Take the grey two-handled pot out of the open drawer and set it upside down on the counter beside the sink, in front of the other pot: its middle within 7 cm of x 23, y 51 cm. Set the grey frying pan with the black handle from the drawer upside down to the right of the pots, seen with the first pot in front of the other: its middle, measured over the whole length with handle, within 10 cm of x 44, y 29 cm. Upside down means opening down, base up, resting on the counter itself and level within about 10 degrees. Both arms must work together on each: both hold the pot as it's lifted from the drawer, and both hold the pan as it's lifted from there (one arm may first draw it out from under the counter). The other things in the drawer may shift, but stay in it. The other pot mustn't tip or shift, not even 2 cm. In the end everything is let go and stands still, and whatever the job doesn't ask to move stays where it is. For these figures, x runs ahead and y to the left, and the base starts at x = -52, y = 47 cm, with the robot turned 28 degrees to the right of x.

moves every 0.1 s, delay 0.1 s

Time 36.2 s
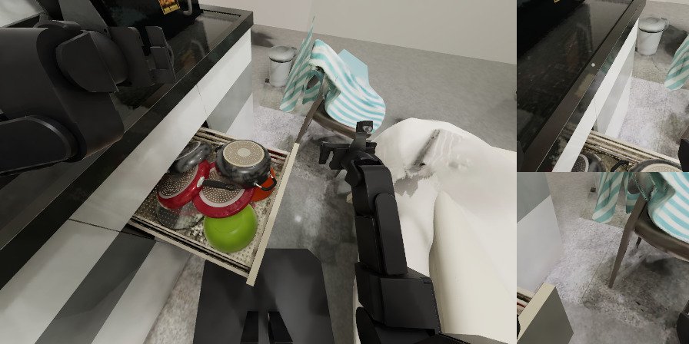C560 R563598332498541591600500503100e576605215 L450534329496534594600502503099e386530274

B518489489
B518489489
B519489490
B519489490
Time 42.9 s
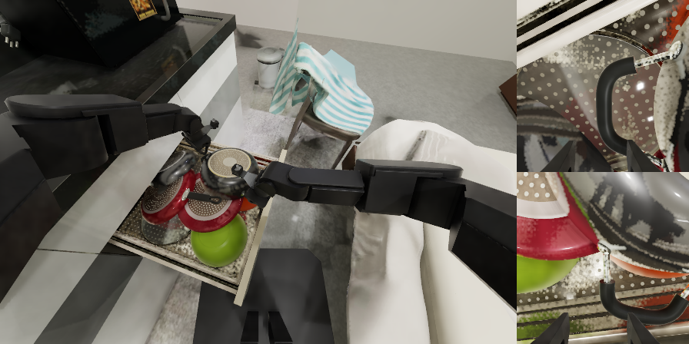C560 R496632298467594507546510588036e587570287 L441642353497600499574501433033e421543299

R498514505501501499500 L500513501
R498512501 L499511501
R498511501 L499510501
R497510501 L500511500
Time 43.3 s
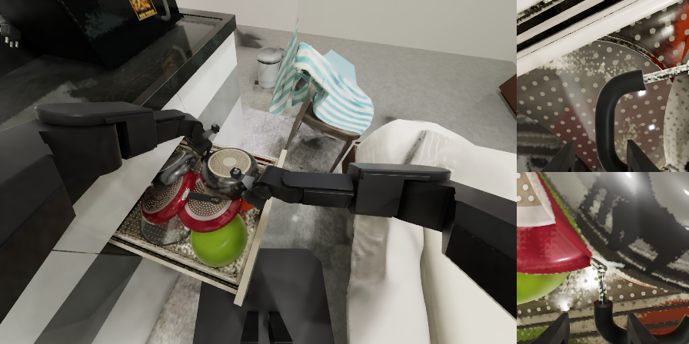C560 R494637299467594508547509588036e585572286 L440647353497600499575501434033e425547299

R498509502 L501509499
R498508501 L501508500
R499508501 L501507501
R499508501 L501508501
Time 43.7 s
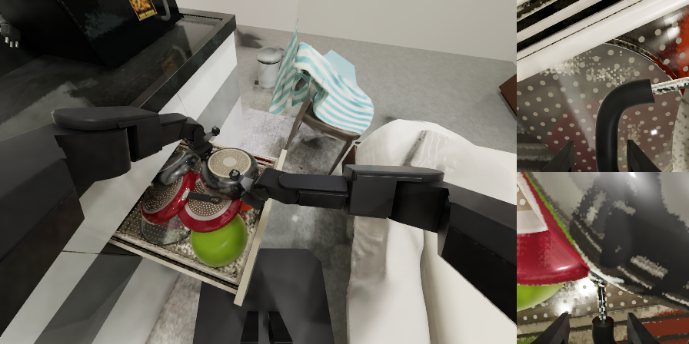C560 R493640299467594508547509588036e583573286 L440650353497600499575501434033e428549299

R499507501 L501507500
R499503501 L500504500
Re500504496
Re501504496
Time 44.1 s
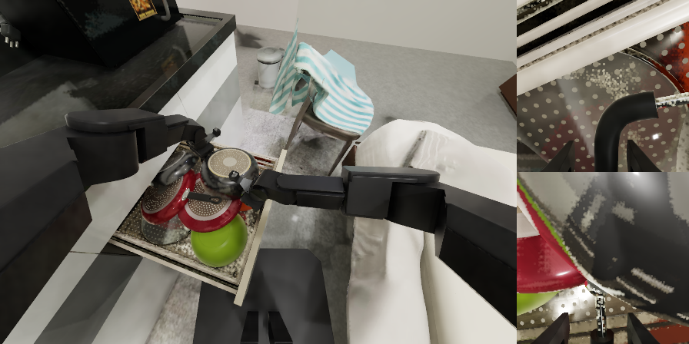C560 R493642300468594509546508588036e582574286 L441652353497600499575501434033e431551300

hold
hold
hold
R501501499500500500464 L499501499499500500468
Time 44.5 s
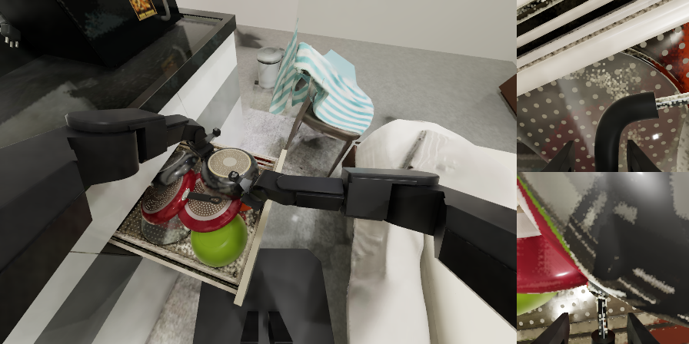C560 R493642300468594509547508588036e582575285 L441652354497600499575501434033e431551300

R501501499500500500464 L499501499499500500468
R501501498499500500478 L496500500500499500482
R501500498499500500483 L494500500500499500486
R501500499500500500483 L494500500500499500486
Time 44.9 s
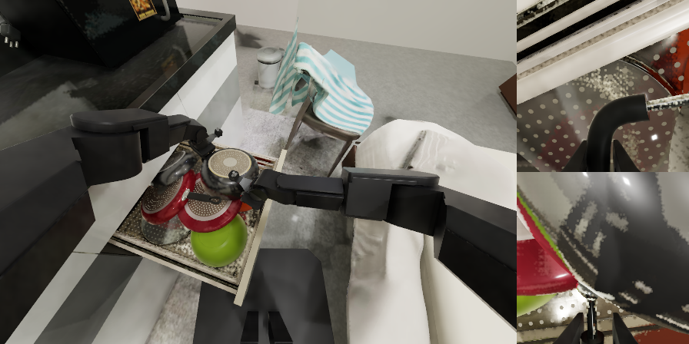C560 R492642300467594509547508588018e582575285 L443653353498600498574500433015e432551300

R501500499500501500483 L493499500500499501486
R503491500 L494490500500498501490
R505482501500500500490 L496481501
R507470504 L496466502501499499490
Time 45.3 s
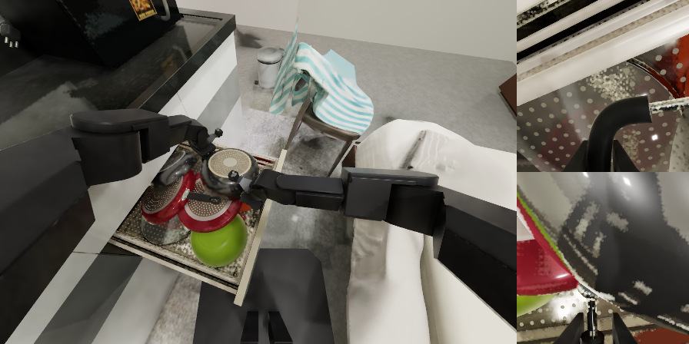C560 R492641299468594508547508588018e582574286 L443652352496600497575501434015e430549300

R509460508501499500490 L498454506
R510454515503499501490 L497445511504499498490
R510453519505500501490 L496442514505497498490
R510453516504500501490 L495443510505497497490
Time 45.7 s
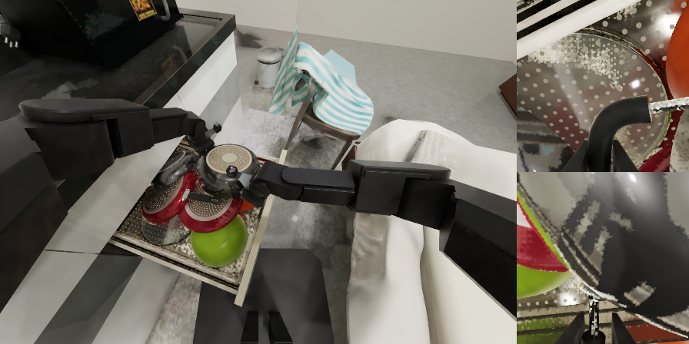C560 R494629298469595507543508590017e585570288 L444641351495600497575502434015e421543299

R509454513503499501490e514482507 L494445506504497498490
R509448514504499501490e514478509 L492438506505496498490
R509443515505499501490 L492432507506496498490
R509439516506497501490 L490428506506496498490
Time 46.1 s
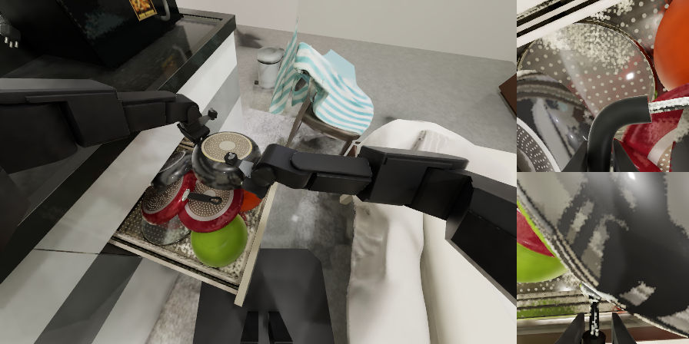C560 R496613300469595507540506592017e588564291 L443624351496600499578503437015e410533296

R508439516506497502490 L490427505506496498490
R508440514506497501490 L490428503506495498490e470467480
R508441513506498501490e510450519 L489429501507495498490
R506441513506497501490e508444520 L488429500507495498490
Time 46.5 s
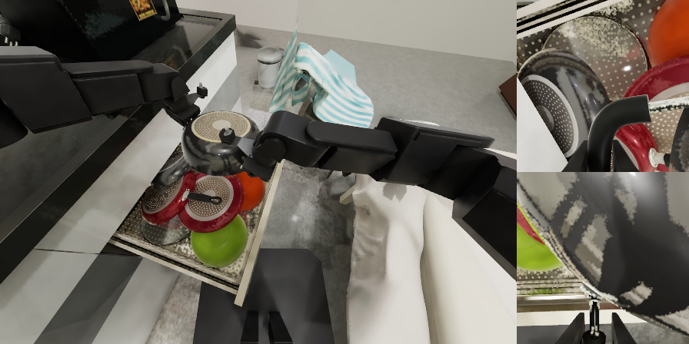C560 R496593302468594509534503594017e590553296 L441601350496600502582505443015e401521291

R506440515508496500490 L486429500507495498490
R500444512507497501490 L481431497507495498490
R495446510506496501490e496452513 L475434494507494499490e476460472
R485450508506495501490e487447515 L464438491507493499490e474460466
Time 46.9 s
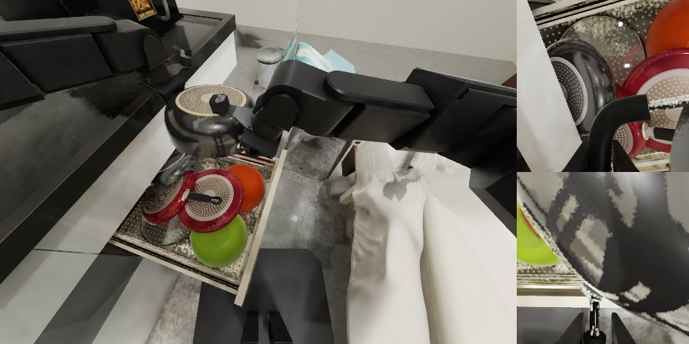C560 R495571304466593511526499596017e588534303 L437577348497600507586506450015e392510283

R480455510509495499490 L459441492509493500490
R471470505507495500490 L450459486507492500490
R465480503505495500490 L445471483506492499490
R460488504505496500490e460466510 L440479484506492499490
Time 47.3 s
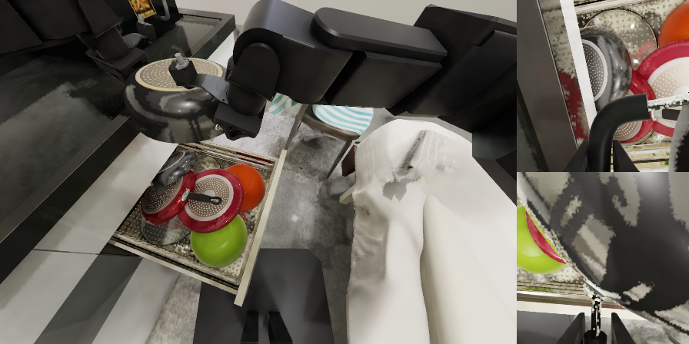C560 R486560304465593515518491598016e580522308 L424564344496599513589509456015e385502272

R458493505505496500490e457462508 L438483485507493499490e476489455
R464495507506497498490 L445487487507493499490e481490460
R467499506504498499490 L449488488505493500490
R476499507504500499490 L460492491504494500490
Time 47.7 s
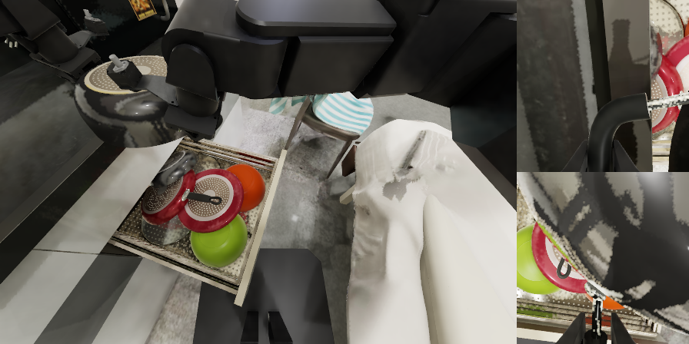C560 R469559302463592516510487599016e563514311 L404562339496598518592511463015e377500259

R482497509504501500490e480477499 L466489494505495500490
R490496510503501500490e489474499 L476488497504496500490
R497493512503502499490 L482488498504496499490
R501495510502503499490 L488488499503497499490
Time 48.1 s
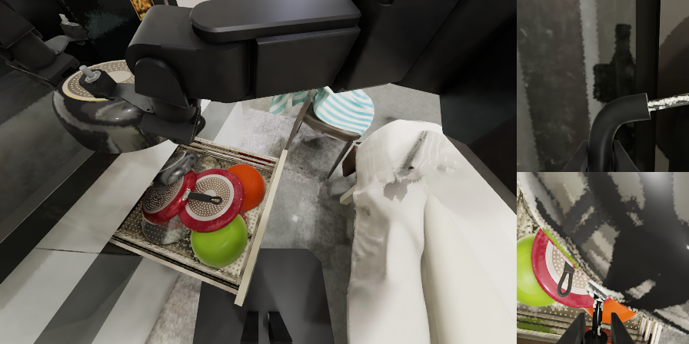C560 R461561302463591517507484599016e555510311 L396563336495598519593512466015e374500253

R502495509502503500490 L489489499503498499490
R502494510 L490488500503498499490
R503494510 L491489499503497500490
R503494510 L491488500503497500490
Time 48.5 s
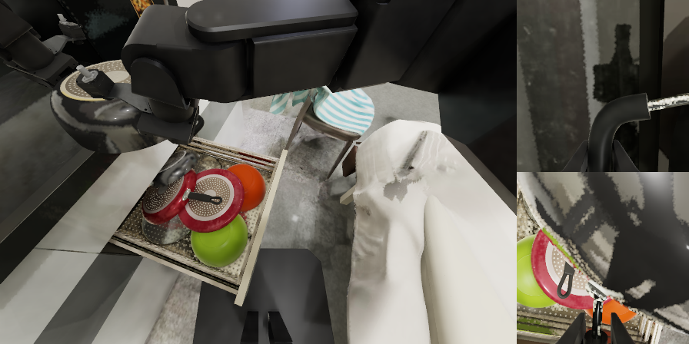C560 R460561302463591517507484598016e553509311 L395563336495598519593512466015e373500252

R504494510 L491489499503498499490
R504495510 L491489499503498499490
R504495510 L491488499503497499490
R504494510 L491489499503497499490
R504494509 L491488499503498499490
R504494510 L491488499503498499490
R504495509 L491488499503497499490
R504495510 L491489499503497499490
R504494510 L491489499503497499490 B500501506
R504494510 L491489499503498499490 B499503511
R504494510 L491488499503498499490 B498504516
R504495510 L491488499503497499490 B497506518
R504495509 L491489499503497500490 B496507520
R503496508 L491489499503497500490 B496508521
R503496508 L491490499503498500490 B495508521
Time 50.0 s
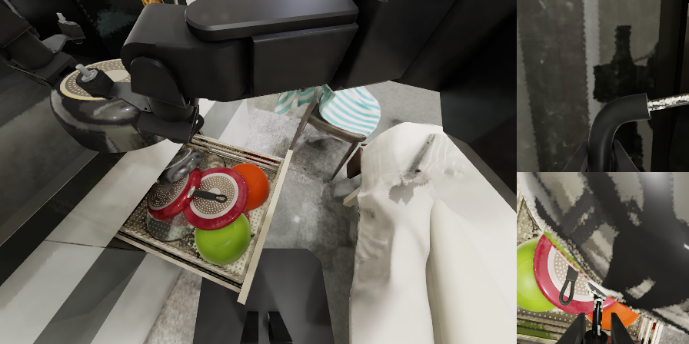C560 R460560302463591518507483598016e554509311 L395563336495598520593512466015e374500253

R503497508 L492489499503498499490 B495508520
R503497508 L491490498502498499490 B495508520
R503497508 L491490498502498500490 B495508520
R503497508 L491490499503497500490 B495508520
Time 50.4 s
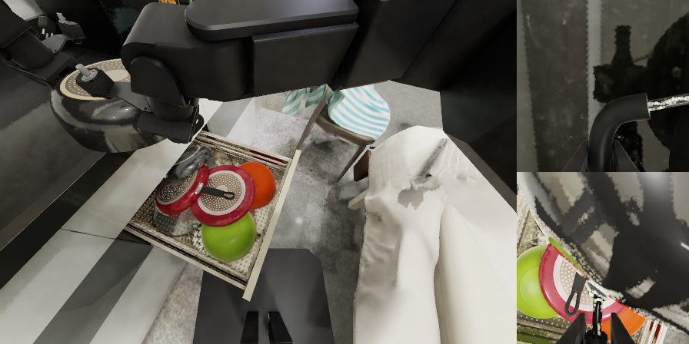C560 R461560302463591518507483598016e554509311 L395563336495598520593512466015e374500253

R503497508 L491489499503497500490 B495508520
R503497507 L491490498502498500490 B495508520
R503497506 L492490498 B495507520
R503498506 L491490498502498499490 B495507520
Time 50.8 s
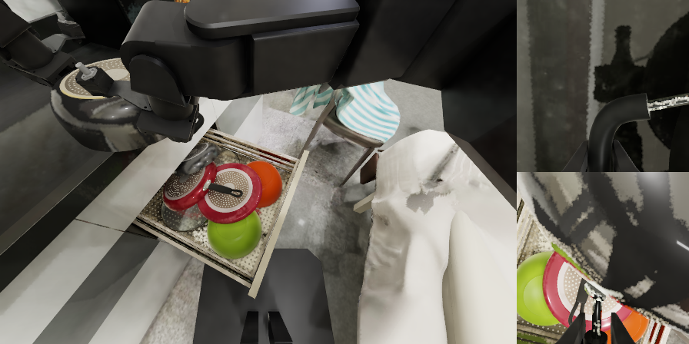C560 R461560303463591519507483598016e554508311 L395562337495598520593512466015e374500253

R503498506 L491490498502498500490 B495507520
R503499505 L491490498502498500490 B495507519
R502499505 L491490499503498499490 B494508520
R502499505 L491490498502498499490 B494508520
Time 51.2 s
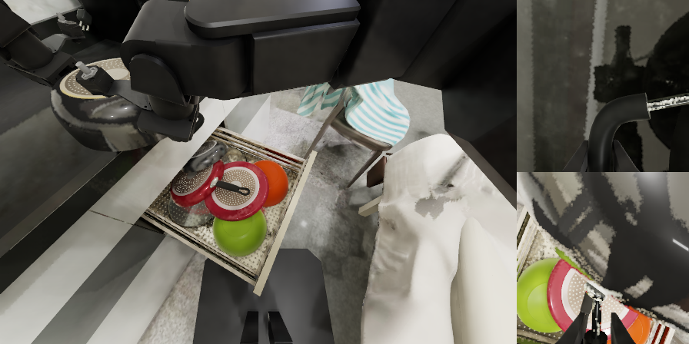C560 R461560303463591519508483598016e554508311 L395562337495598520593512466015e374500253

R502499505 L491490498502498500490 B494508520
R502499505 L491490498502498500490 B494507520
R502499505 L491490498502498500490 B495507520
R502499505 L491490498502498500490 B495507520
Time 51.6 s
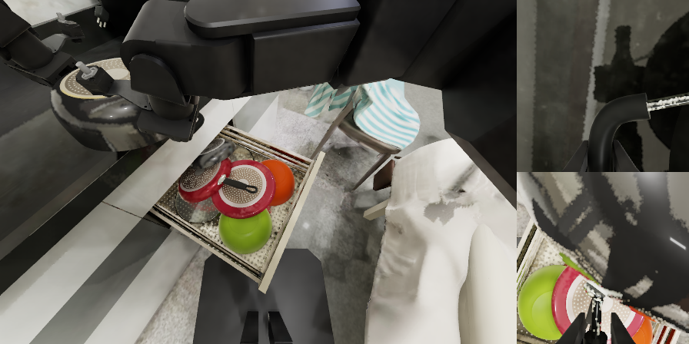C560 R461560303463591519508483598016e554508311 L395562337495598520593512466015e374500253

R502499505 L491490498502498499490 B495508520
R502499505 L491490498502498499490 B494508520
R502499505 L491490498502498500490 B494508520
R502499505 L491490498502498500490 B494507520
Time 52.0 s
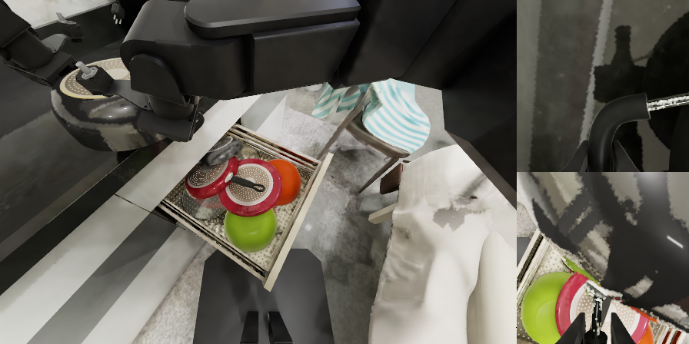C560 R461560303463591519508483598016e554508311 L395562337495598520593512466015e374500253

R502499505 L491490498503498499490 B494507519
R502499505 L491490498502498499490 B495507519
R503499505 L491490498502498500490 B495508519
R503499505 L491490498502498500490 B495508520
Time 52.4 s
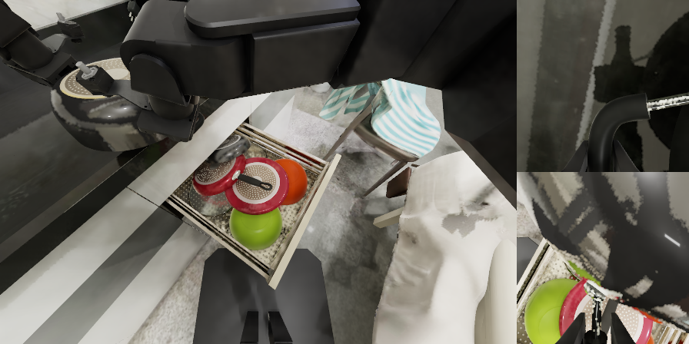C560 R461560303463591519508483598016e554508311 L395562337495598520593512466015e374500253

R502499505 L491490498502498500490 B495508520
R502499505 L491490498503498500490 B494508520
R503499505 L491490498502498500490 B494508520
R502499505 L491490498502498500490 B494507520
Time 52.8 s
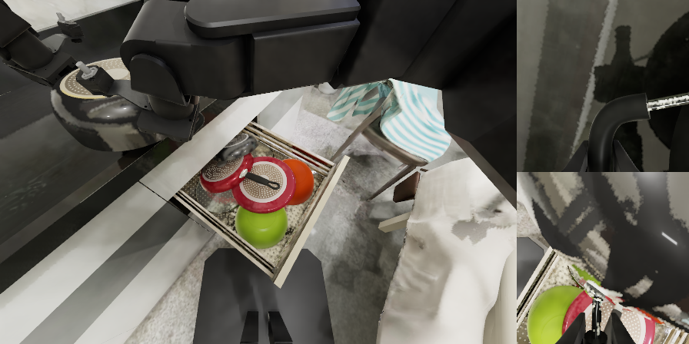C560 R461560303463591519508483598016e554508311 L395562337495598520593512466015e374500253

R502499505 L491490498502498499490 B495507520
R502499505 L491490498502498499490 B495507520
R502499505 L491490498502498500490 B495508520
R502499505 L491490498502498500490 B495508520
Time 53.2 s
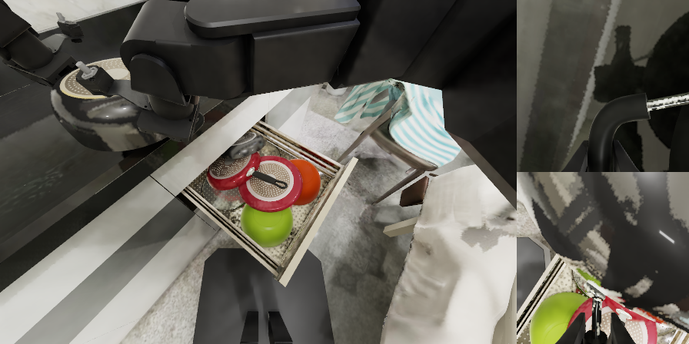C560 R461560303463591519508483598016e554508311 L395562337495598520593512466015e374500253

R502499505 L491490498502498499490 B494508520
R502499505 L491490498503498499490 B494508520
R502499505 L491490499503498500490 B494508520
R502499505 L491490498502498500490 B495508520
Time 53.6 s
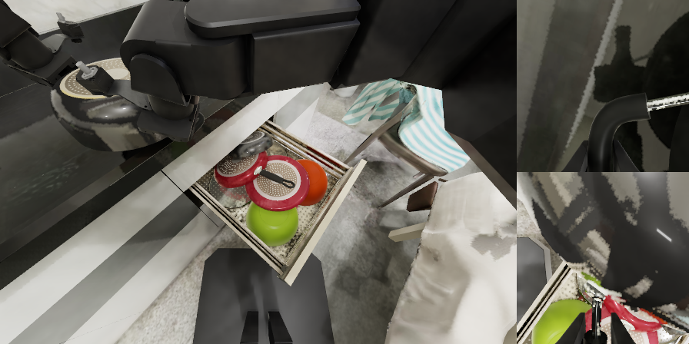C560 R461560303463591519508483598016e554508311 L395562337495598520593512466015e374500253

R502499505 L491490498502498500490 B495508520
R502499505 L491490498502498500490 B495507519
R503499505 L491490498502498499490 B495507519
R502499505 L491490498502498499490 B495508519
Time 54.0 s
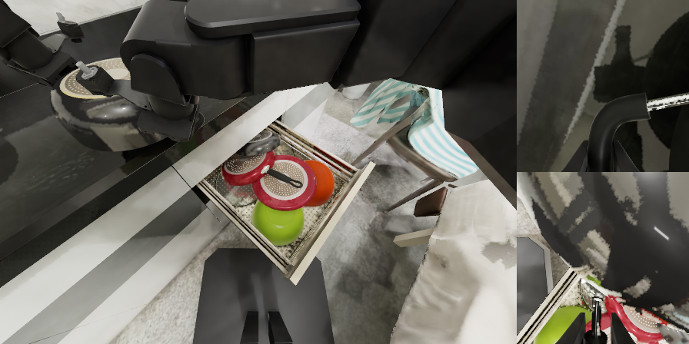C560 R461560303463591519508483598016e554508311 L395562337495598520593512466015e374500253

R502499505 L491490498503498500490 B495508520
R502499505 L491490498502498500490 B495508520
R502499505 L491490498502498500490 B495508520
R502499505 L491490499503498499490 B494508520
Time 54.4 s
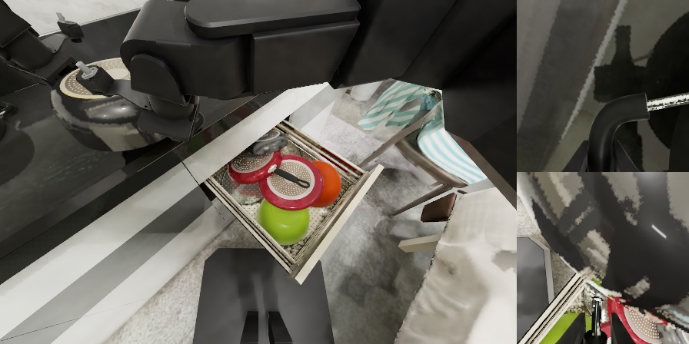C560 R461560303463591519508483598016e554508311 L395562337495598520593512466015e374500253

R502499505 L491490498502498499490 B494508520
R502499505 L491490498502498500490 B494508520
R502499504 L491490498502498500490 B495508520
R502499505 L491490498502498499490 B495508520
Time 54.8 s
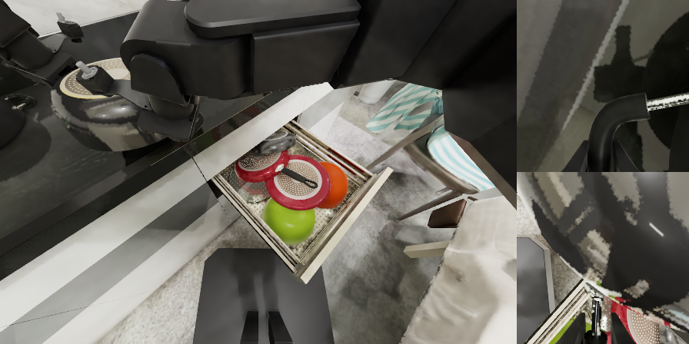C560 R461560303463591519508483598016e554508311 L395562337495598520593512466015e374500253

R502499504 L491490498502498499490 B495508520
R502499504 L491490498502498500490 B495507520
R502499504 L491490498502497500490 B495507520
R502499504 L491490499503498499490 B495507520
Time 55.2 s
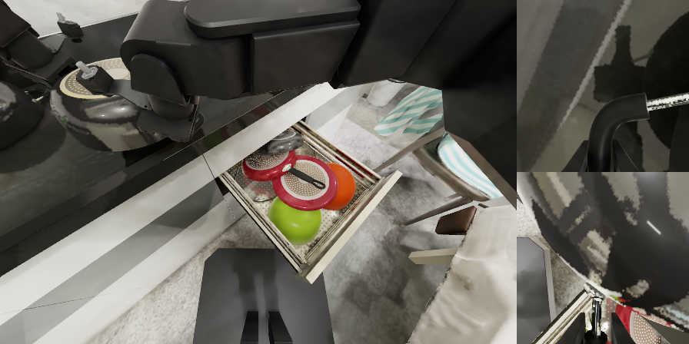C560 R461560303463591519508483598016e554508311 L395562337495598520593512466015e374500253

R502499504 L492490498503498499490 B495508520
R502499504 L491490498502498500490 B495508520
R502499504 L491490498502498500490 B495508520
R502499504 L491490498502498500490 B495508520
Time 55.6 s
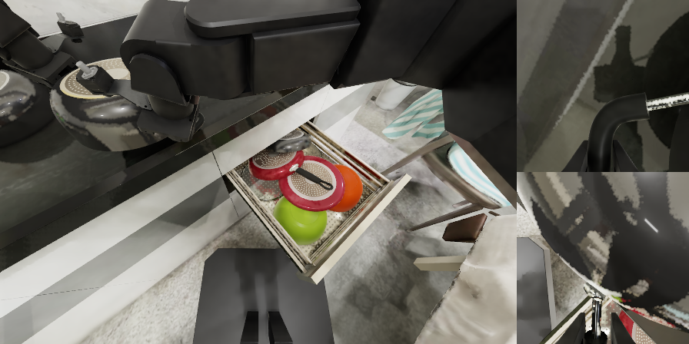C560 R461560303463591519508483598016e554508311 L395562337495598520593512466015e374500253

R502499504 L491490498502497500490 B495508520
R502499504 L491490498502497499490 B495508520
R503499505 L492490498502498499490 B495508519
R502499504 L492490498502498500490 B495508519
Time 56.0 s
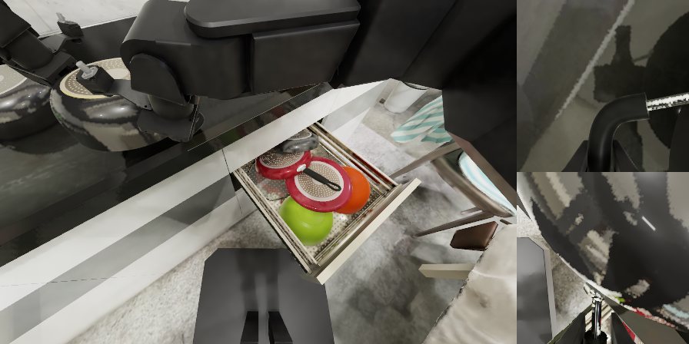C560 R461560303463591519508483598016e554508311 L395562336495598520593512466015e374500253

R502499504 L491490498503498500490 B495508520
R502499504 L491490498503498499490 B495508520
R502499504 L491490498502498500490 B495508520
R502499504 L491490498502498500490 B495508520
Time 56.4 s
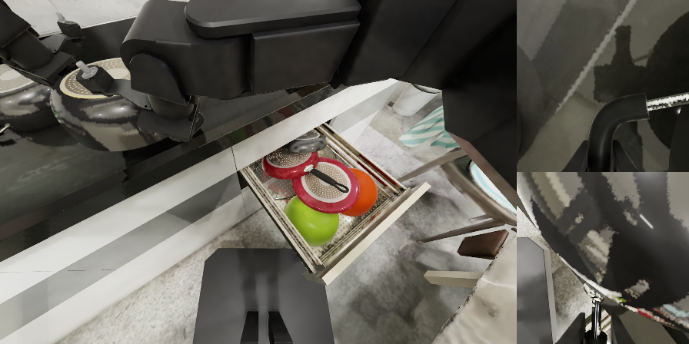C560 R461560303463591519508483598016e554508311 L395562337495598520593512466015e374500253

R502499504 L491490499503498499490 B495508520
R502499504 L491490498503498499490 B495508520
R502499504 L491490498502497500490 B495508520
R502499504 L491490498502497500490 B495508520
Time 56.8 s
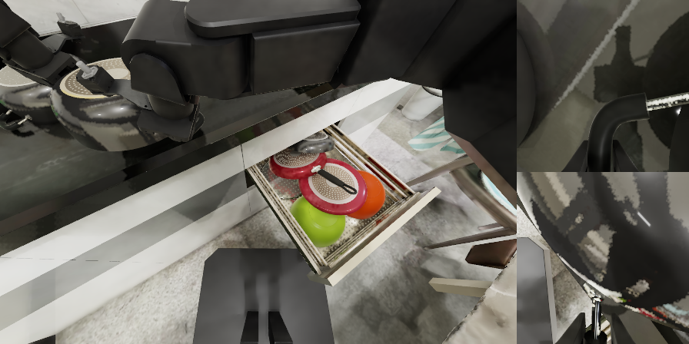C560 R461560303464591519508483598016e554508311 L395562337495598520593512466015e374500253

R502499504 L492490498502498499490 B496508520
R502499504 L492490498502498499490 B496508520
R502499504 L491490498502498500490 B496508520
R502499504 L491490498502498500490 B495508520
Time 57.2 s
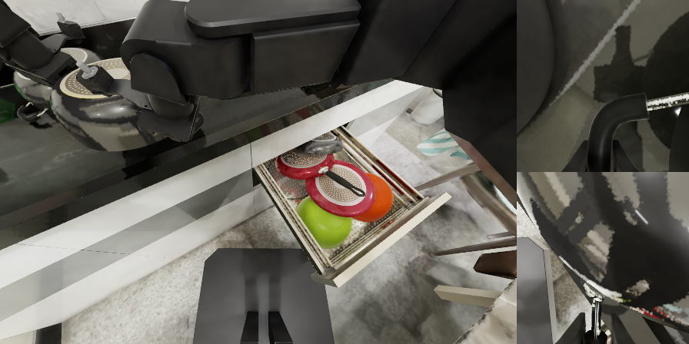C560 R461560303464591519508483598016e554508311 L395562337495598520593512466015e374500253

R502499504 L491490498502498499490 B495508520
R502499504 L491490498503498499490 B495508520
R502499504 L491490498502497500490 B495508520
R502499504 L491490498502497500490 B495508520
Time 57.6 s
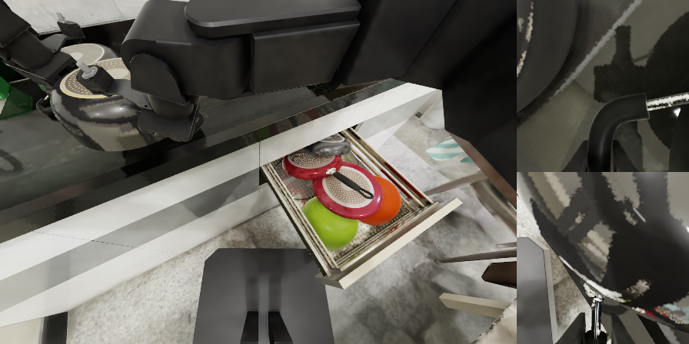C560 R461560303464591519508483598016e554508311 L395562337495598520593512466015e374500253

R502499504 L492490498502498499490 B495508519
R502499504 L492490498502498499490 B495508519
R502499504 L491490498503498500490 B495508520
R502499504 L491490498503498500490 B496508520
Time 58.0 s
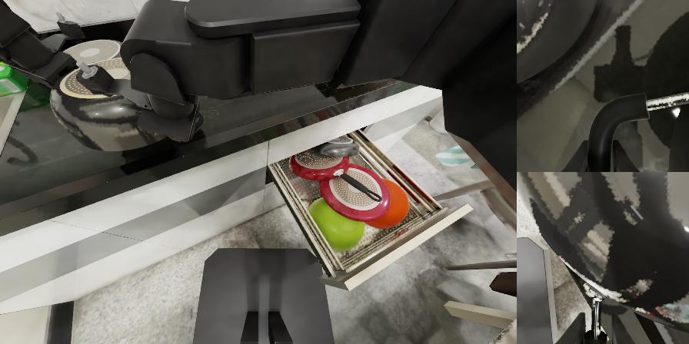C560 R461560303464591519508483598016e554508311 L395562336495598520593512466015e374500253

R502499504 L491490498502498499490 B496508520
R502499504 L491490498502498499490 B496508520
R502499504 L491490498503498500490 B495508520
R502499504 L491490499503497500490 B495508520
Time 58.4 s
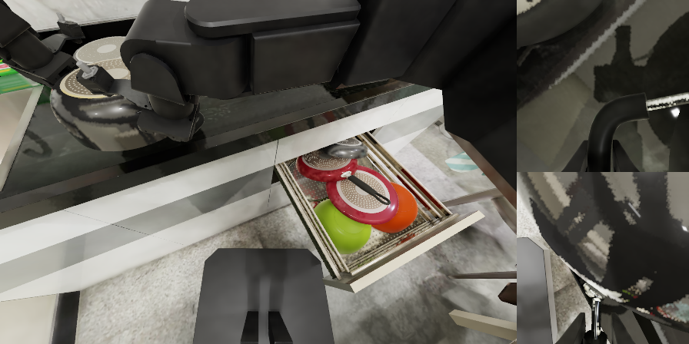C560 R461560303464591519508483598016e554508311 L395562336495598520593512466015e374500253

R502499504 L491490498502498500490 B495508520
R502499504 L492490498 B495508520
R502499504 L492490499503498499490 B496508520
R502499504 L491490498503498499490 B496508520
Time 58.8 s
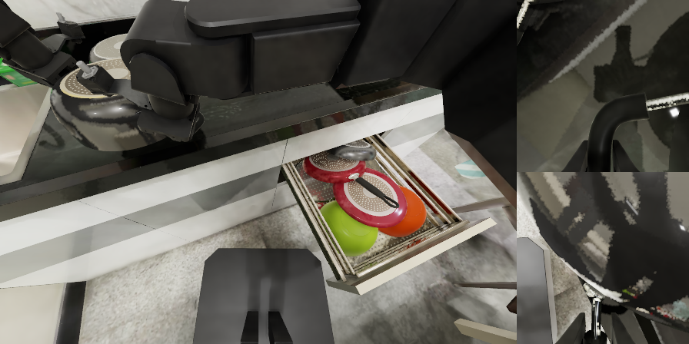C560 R461560303464591519508483598016e554508311 L395562336495598520593512466015e374500253

R502499504 L491490498502498500490 B496508520
R502499504 L491490498502498500490 B496508519
R502499504 L491490498503498499490 B495508519
R502499504 L492490498502498499490 B495508520
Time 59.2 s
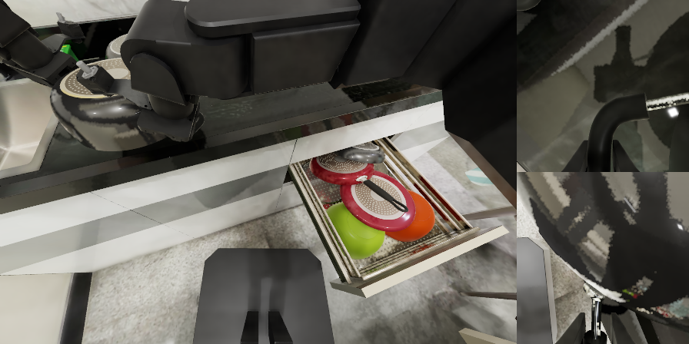C560 R461560303464591519508483598016e554508311 L395562337495598520593512466015e374500253

R502499504 L491490498502498500490 B495508520
R502499504 L491490498502498500490 B496508520
R502499504 L492490498503498499490 B496508520
R502499504 L491490498503498499490 B496508520
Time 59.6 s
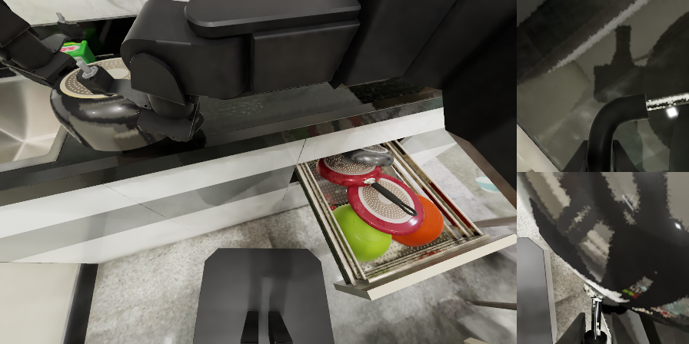C560 R461560303464591519508483598016e554508311 L395562337495598520593512466015e374500253

R502499504 L491490498502498500490 B496508520
R502499504 L491490498502498500490 B496508520
R502499504 L491490498503498499490 B496508520
R502499504 L491490498502498499490 B495508520
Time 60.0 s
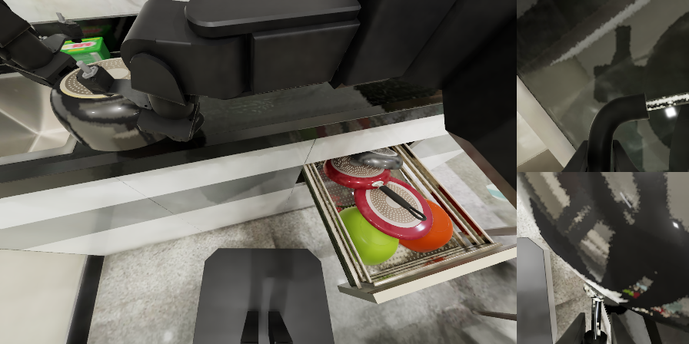C560 R461560303464591519508483598016e554508311 L395562337495598520593512466015e374500253

R502499503 L491490498502498500490 B495508520
R502499504 L491490498502498500490 B495508520
R502499504 L491490498502498499490 B497506514
R502499504 L491490498502498499490 B498505508
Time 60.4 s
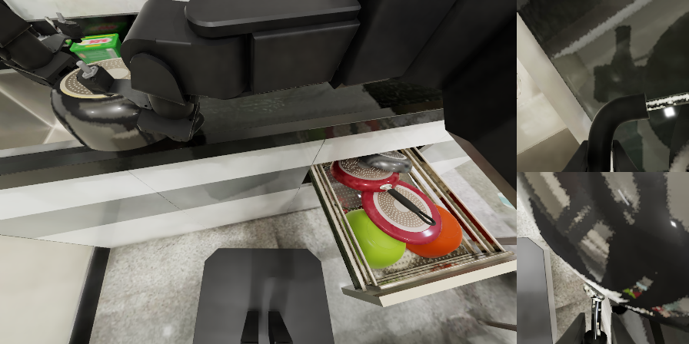C560 R461560303464591519508483598016e555508311 L395562337495598520593512466015e374500253

R502499504 L491490498503497500490
R502499504 L491490498503497500490
R502499504 L492490498502498499490
R502499503 L492490498
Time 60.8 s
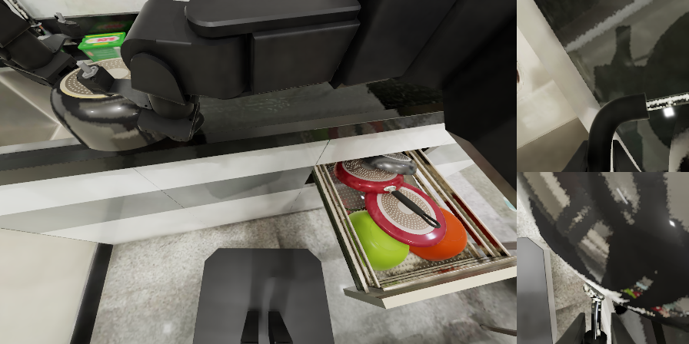C560 R461560303464591519508483598016e554508311 L395562337495598520593512466015e374500253

R502499503 L491490498502498499490
R500502513501500499490 L489493507504498499490
R497505523502500499490 L486496517505497499490
R495510532503501499490 L484500526505497499490
R493513536504502498490 L483503532505497499490
